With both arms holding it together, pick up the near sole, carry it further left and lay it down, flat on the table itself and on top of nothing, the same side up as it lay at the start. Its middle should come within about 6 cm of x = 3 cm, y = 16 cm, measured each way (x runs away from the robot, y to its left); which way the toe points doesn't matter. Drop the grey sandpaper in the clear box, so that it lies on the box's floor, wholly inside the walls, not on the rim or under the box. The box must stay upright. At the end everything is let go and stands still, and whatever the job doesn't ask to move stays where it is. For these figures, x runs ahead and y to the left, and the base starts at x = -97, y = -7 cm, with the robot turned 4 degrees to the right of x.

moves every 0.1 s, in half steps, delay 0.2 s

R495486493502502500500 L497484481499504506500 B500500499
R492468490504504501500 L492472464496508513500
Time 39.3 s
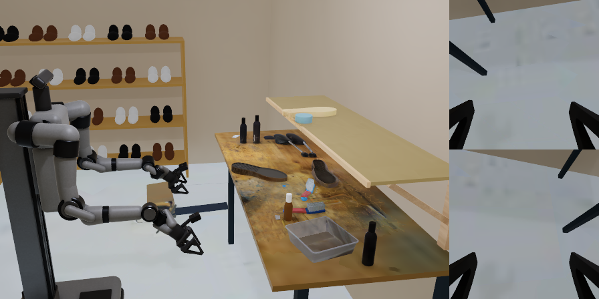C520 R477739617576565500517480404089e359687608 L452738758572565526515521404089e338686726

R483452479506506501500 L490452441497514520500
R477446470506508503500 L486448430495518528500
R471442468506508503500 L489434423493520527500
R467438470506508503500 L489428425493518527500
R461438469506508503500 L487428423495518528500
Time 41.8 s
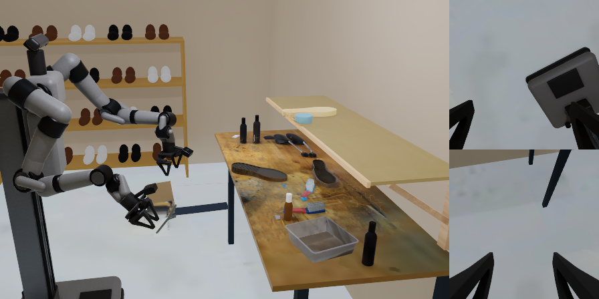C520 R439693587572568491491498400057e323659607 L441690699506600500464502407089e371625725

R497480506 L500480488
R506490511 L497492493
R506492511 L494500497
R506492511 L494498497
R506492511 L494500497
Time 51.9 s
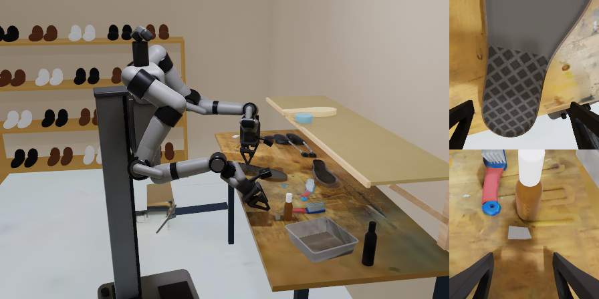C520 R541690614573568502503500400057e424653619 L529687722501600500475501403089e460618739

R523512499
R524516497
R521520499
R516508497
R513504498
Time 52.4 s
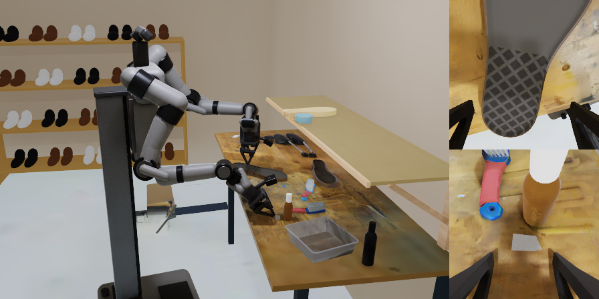C520 R546698616573569503504500400057e428653619 L529687722501600500475501403089e460618739

R511506499
R511510499
R509506499
R508504501
R509506499
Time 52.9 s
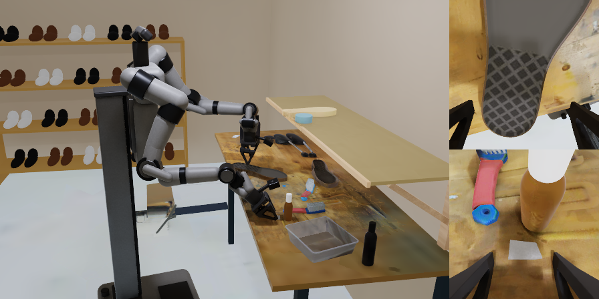C520 R549701616573569503504500400057e431653619 L529687722501600500475501403089e460618739

R507504498
R504502499
R502500501497500501460
R500500500497500501460
R499500497499500502460
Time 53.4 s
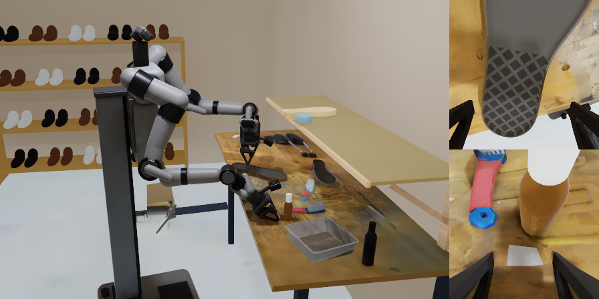C520 R550702615573568503504500400050e432653620 L529687722501600500475501403089e460618739

R499500497499500502467
R499500497499500502467
R499500497500500500467
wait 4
R490476499
R479456500
R472426489
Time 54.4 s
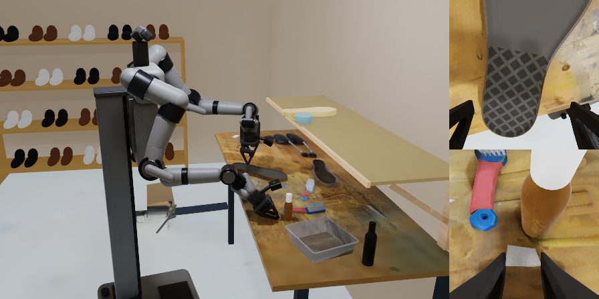C520 R550701616573568503504500400033e432653619 L529687722501600500475501403089e460618739

R467414479500502500490
R484430459499506502490
R501454450501506503490
R510464444501506503490
R524466445500506500490
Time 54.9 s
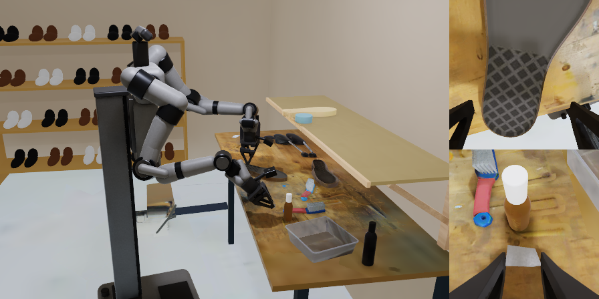C520 R544687609572569500500499400033e429653618 L529687722501600500476501403089e460618739

R530476445502508501490
R531478443502508501490
R539476445502506501490
R548480450501506503490
R551480451499506502490
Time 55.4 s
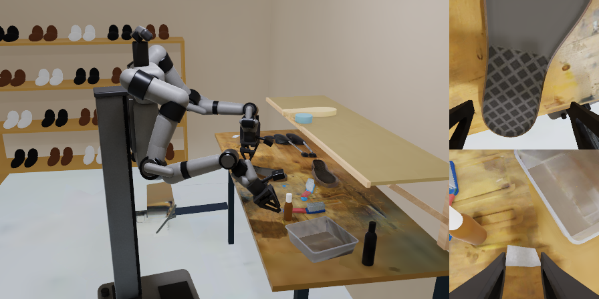C520 R549682593570571494493499400033e437651614 L529687722501600500476501403089e460618739

R558478456500506500490
R561482454499508502490
R563482459500506500490
R565486462500506500490
R566498465499504502490
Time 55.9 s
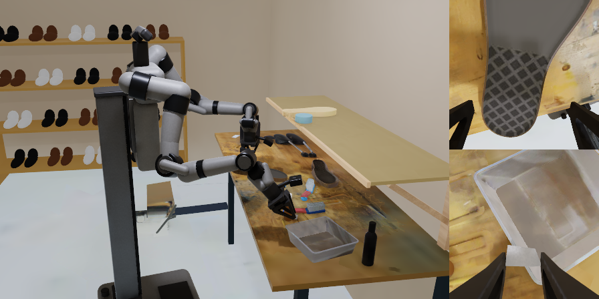C520 R561682580566574490485499401033e452646610 L529687722501600500476501403089e460618739

R565500466499504502490
R555506473499504502490
R542514482500502500490
R529518488502500501490
R523512488501500503490
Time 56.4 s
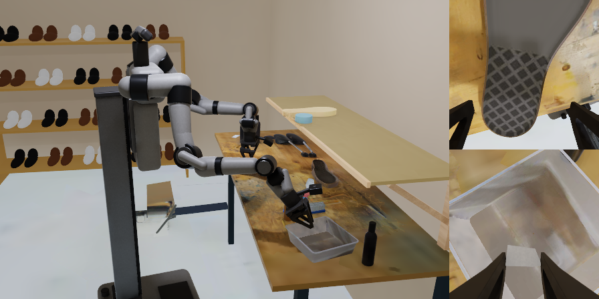C520 R574686571562577487480499402033e468637608 L529687722501600500476501403089e460618739

R518502491
R520494498
R515500499
R506508500
R506508500500500500490
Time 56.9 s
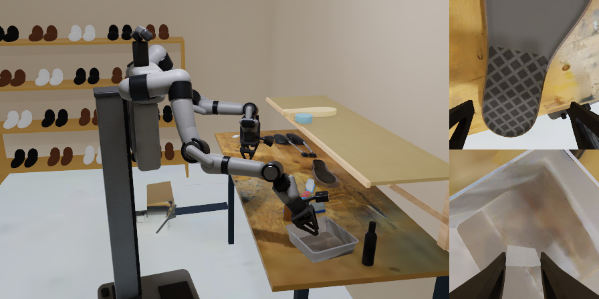C520 R578691569560579487479500402033e474632608 L529687722501600500476501403089e460618739

R511504499
R513502500
R512500502
R510496503
R508490502
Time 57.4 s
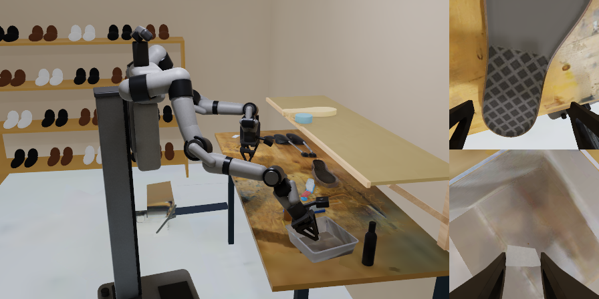C520 R578696568559579487479500402033e477630609 L529687722501600500476501403089e460618739

R510490503
R508490502
R508490502
R504492501
R504494501
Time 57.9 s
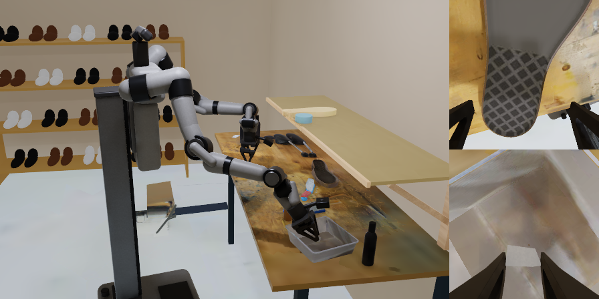C520 R578696568560579487479500402033e477630609 L529687722501600500476501403089e460618739

R502496501
hold
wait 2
R500498500499500502523
R500498500499500502523
R500496500499500502521
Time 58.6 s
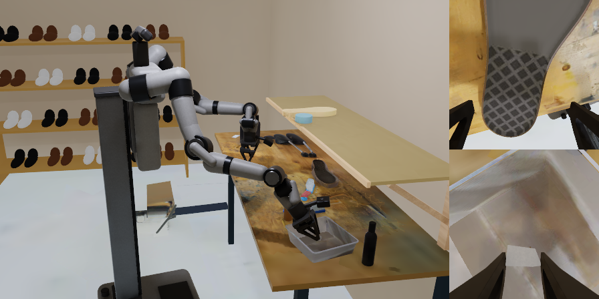C520 R579695568560579487479500402034e477630609 L529687722501600500476501403089e460618739

R498496499500502500505
hold
hold
hold
R496480499501500498500
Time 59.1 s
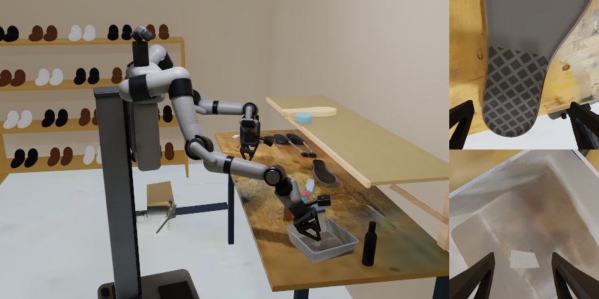C520 R580694569561578487480499402055e477630609 L529687722501600500476501403089e460618739

R494460498500500494500
R471448491499500491500
R446454485499502491500
R430478482
R435496485501500498500
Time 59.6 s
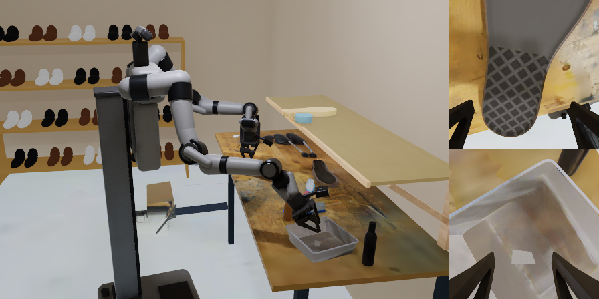C520 R577685568565575486480499402055e471634607 L529687722501600500476501403089e460618739

R448502492
R460496493
R470494496501500498500
R476494496
R478498497
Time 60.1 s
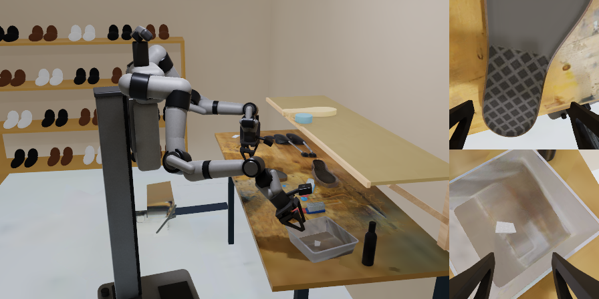C520 R565682564566573485479499402055e458641605 L529687722501600500476501403089e460618739

R480498498
R484496499
R485496501
R484498499
R487498500
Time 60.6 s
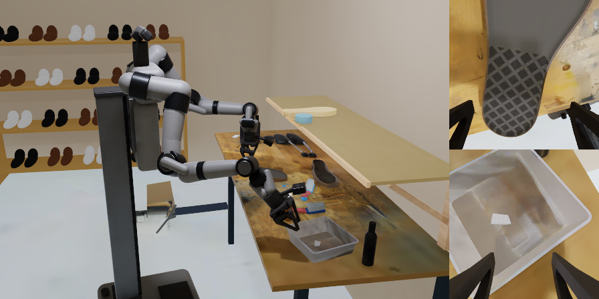C520 R560681563567573484479498402055e453643605 L529687722501600500476501403089e460618739

R492498499
R497498503
R499496504
R499496502
R497498501
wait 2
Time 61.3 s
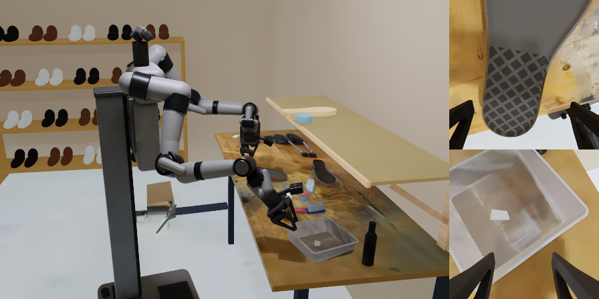C520 R558681562567573485479499402055e451644605 L529687722501600500476501403089e460618739

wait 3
B500504500
B499509499
B499514499
B498517499
B497519498
